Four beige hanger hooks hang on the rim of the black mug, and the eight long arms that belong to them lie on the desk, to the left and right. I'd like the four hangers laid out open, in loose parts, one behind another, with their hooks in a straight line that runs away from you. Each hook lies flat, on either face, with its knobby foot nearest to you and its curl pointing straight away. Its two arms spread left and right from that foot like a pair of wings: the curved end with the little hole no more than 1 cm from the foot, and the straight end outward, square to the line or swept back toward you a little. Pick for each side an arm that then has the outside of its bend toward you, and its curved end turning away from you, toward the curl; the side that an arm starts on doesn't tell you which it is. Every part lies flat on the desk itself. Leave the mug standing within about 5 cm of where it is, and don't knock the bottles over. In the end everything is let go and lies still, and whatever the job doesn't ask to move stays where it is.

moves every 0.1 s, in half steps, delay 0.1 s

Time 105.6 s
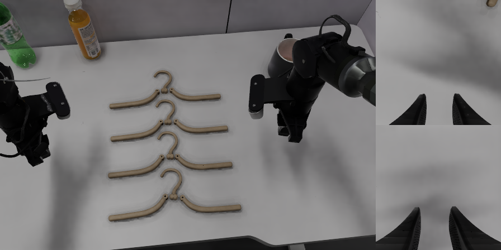C561 R549652337499600501514500599026 L427653322499600496545497411025

hold
hold
hold
hold
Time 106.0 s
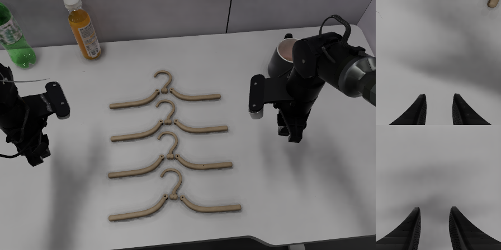C561 R549652337499600501514500599026 L427653322499600497545498411025

hold
hold
hold
hold
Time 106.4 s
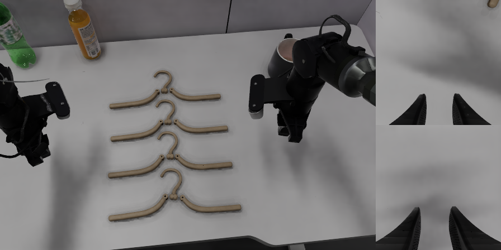C561 R549652337499600501514500599026 L427653322499600497545498411025

hold
hold
hold
hold
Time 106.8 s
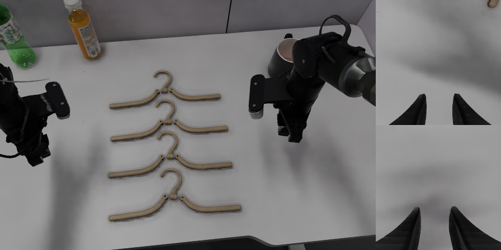C561 R549652337499600501514500599026 L427653322499600497545498411025

hold
hold
hold
hold
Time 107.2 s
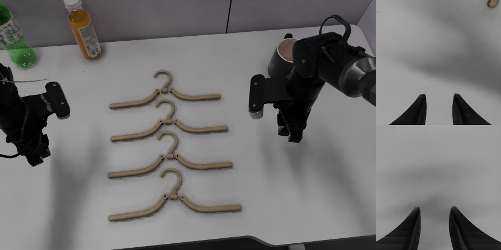C561 R549652337499600501514500599026 L427653322499600497545498411025

done
